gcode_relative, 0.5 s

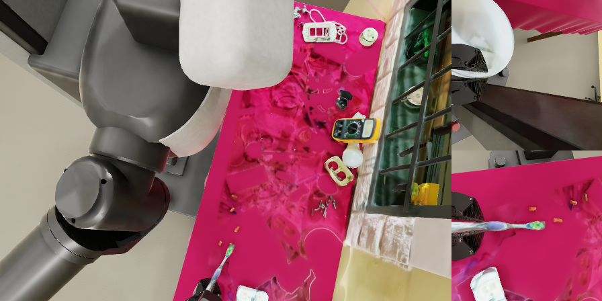R 167 -422 38, 13 43 -89, 96 -27 1, 12. L -72 78 30, -16 -74 -65, -98 20 1, 5. Camera 148 -200 967, -5 17 -98, 96 26 0

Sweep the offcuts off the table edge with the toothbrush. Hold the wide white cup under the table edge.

T1 G91 G1 X0.0 Y0.0 Z0.0 A0.0 B0.0 C0.0 S0.0
T2 G91 G1 X2.8 Y-111.5 Z-75.1 A0.4 B0.0 C-8.1 S0.0
